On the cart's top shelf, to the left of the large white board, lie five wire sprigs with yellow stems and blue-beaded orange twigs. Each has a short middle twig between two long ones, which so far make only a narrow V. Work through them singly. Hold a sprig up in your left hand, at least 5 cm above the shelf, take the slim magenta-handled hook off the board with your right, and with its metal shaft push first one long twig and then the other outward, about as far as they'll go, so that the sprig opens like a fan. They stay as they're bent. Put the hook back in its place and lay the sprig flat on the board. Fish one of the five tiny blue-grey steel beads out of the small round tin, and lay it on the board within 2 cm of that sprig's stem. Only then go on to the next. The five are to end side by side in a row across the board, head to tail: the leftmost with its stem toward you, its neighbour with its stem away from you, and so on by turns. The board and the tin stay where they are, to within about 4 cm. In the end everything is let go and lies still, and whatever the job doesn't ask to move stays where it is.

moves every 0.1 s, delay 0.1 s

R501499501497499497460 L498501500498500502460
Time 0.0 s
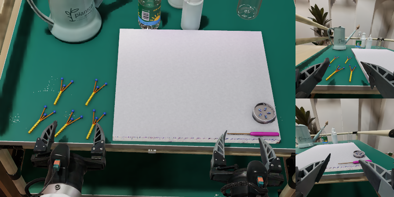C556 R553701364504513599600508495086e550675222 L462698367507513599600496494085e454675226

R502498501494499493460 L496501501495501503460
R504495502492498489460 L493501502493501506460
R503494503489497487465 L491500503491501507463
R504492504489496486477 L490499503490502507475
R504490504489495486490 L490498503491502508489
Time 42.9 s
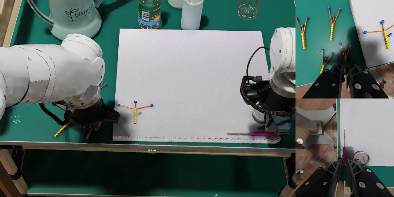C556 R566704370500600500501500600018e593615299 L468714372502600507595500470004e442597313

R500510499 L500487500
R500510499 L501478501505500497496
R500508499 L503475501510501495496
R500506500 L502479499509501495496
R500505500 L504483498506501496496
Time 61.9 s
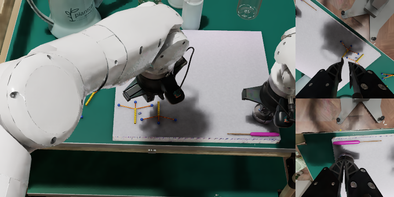C556 R570709380501599517400500507003e589609302 L504697386501598520432515428015e463599314

R500495500 L500501498499447489500
R500491500 L500501499499446489500
R502486500e501486500 L500500499499446489500e486517502
R502484500e501485500 L500501499499446489500e484522502
R498486502501507500498 L490504499500464490500
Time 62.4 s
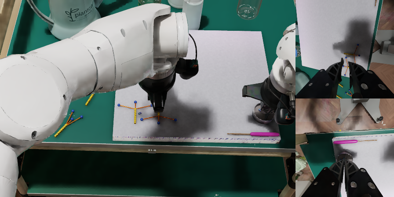C556 R570705380501599517400499508003e589606302 L504696386500598520517520403015e458603315

R493491500501514501498 L478506500502482493500
R484494500501516501498 L468506501503487495500
R475494501501517502498 L470506500503488495500
R466495501501516502498 L471506500503488495500e468500495
R464497501501515502498 L471506500503488495500e471497494
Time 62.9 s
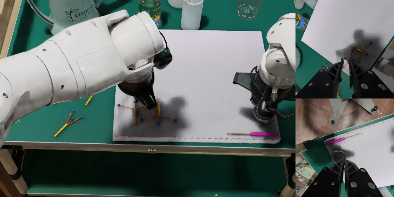C556 R562701381504598519406497534003e587604303 L493699387505597525551519416015e442609314

R475500499500509501498 L478503501502493498500
R476501499500509501498 L481502501502493497500
R470501500501512501498 L480503501503491496500
R468501500501510502498 L479505500502492497500e484495495
R470501499501510502498 L480505499501493496500e487492496
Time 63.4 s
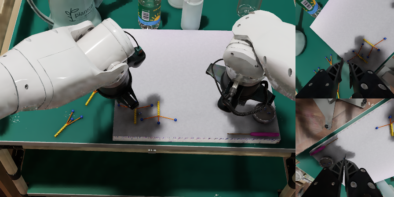C556 R547700382505598520415494553003e579605307 L483701388507595530565519426015e432609312

R469501500501512501498 L476502502503492497500
R466502499500510502498 L476502503503492497500
R467503500500511502498 L479504500502492496500
R468503501501513501498 L477504501502491496500
R469503500501510502498e480513503 L479504500501492496500e488497494
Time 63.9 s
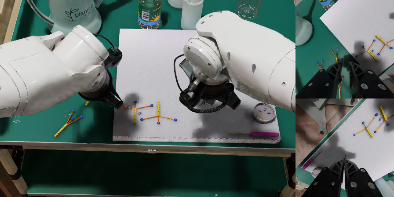C556 R532700384507598520429491570003e569607310 L473702389509593535576517437015e424609309

R470504499501512502498e479514502 L478504500502491495500e487497493
R467506500501516503498 L472504502503490496500
R473505498500509502498 L477504501502492497500
R481505499501510502498 L479505500501492496500
R480506501502516502498 L476504501502490494500
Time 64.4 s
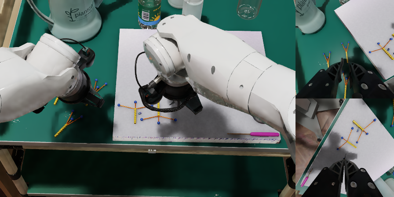C556 R517702385509597522447486584003e557613312 L462704390512591540586511450015e416609305

R479507498501515503498 L469506501503489494500
R488507498501513502498 L475505500502491494500
R496506500501511501498 L480504500501493495500
R495504499500506501498 L488502500501496498500
R498507499 L490502500501496498500
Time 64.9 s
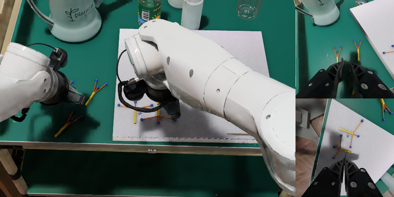C556 R511704385511597522465483592003e550616311 L452706391513588545593505463015e410611301

R500510499 L491502500501496497500
R500511498 L488502500500496498500
R500510499 L490502500500497498500
R500509499 L491501501501497498500
R501510499 L490502500501496498500
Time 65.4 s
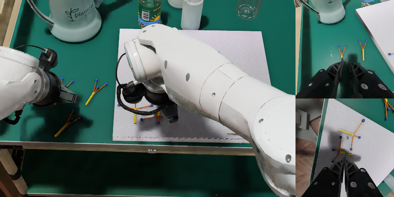C556 R510708385511597522467482593003e549618311 L448706392514587547595502468015e408612299

R501510499 L491502500500496498500
R501507499 L494501500
R501504499 L496500500
R501502500 L498500500
R501502499 L498500500
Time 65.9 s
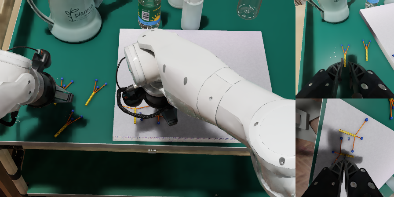C556 R510710385511597522467483593003e548620311 L445707392514587548596500471015e407613298

hold
hold
R502501500
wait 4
R500500500500500500514
R500500500500500500508
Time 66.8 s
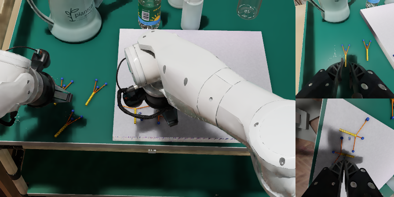C556 R510710385511597522467483593004e548620311 L445707392514587548596500472015e407613298

R500500500500500500505
hold
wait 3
R500493500
R500486500
R511480498498504503500
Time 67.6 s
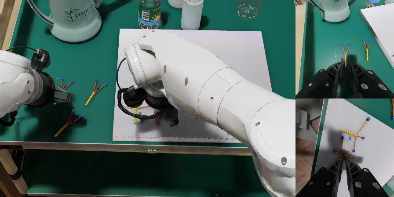C556 R511709384511597522467483593011e549619311 L445707392514587548596500472015e407613298

R523478495495509505500
R522483498496508504500
R520490496497505503500
R526495492497505503500
R531496494497506503500
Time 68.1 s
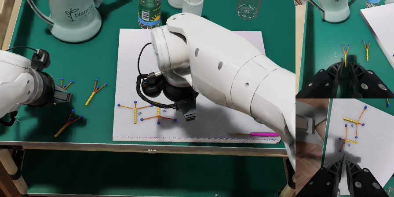C556 R524703381507599514479488597011e562615311 L445707392514587548596500472015e407613298

R529496493497504503500
R530497492497504502500
R530498493498504502500
R529499493498504502500
R531499493497505502500
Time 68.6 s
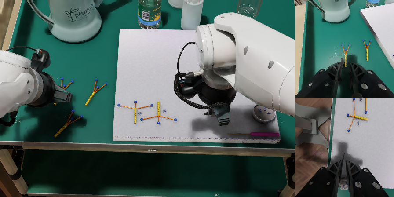C556 R538703377505599509487492599011e575613308 L445707392514587548596500472015e407613298

R529498494497504502500
R529498493498504502500
R529498492498504502500
R528498494498504502500
R516498497498502501500
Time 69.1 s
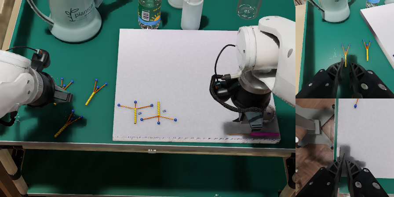C556 R555703373502600504495496600011e587613303 L445707392514587548596500472015e407613298

R512498497499502501500 L501506503
R513498497499502501500 L501510505
R515498497499503501500 L503511505
R511498498 L502509504
R509498498499502501500 L502508504
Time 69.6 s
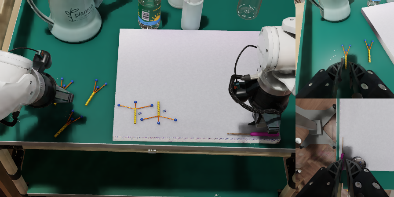C556 R562703371501600502498498600011e591612301 L445710394514587548596499472015e409615300

R506498498 L502507503
R506498499 L502507502
R506498499499501500500 L501507502
R506498499 L501507503
R505498500 L501505502
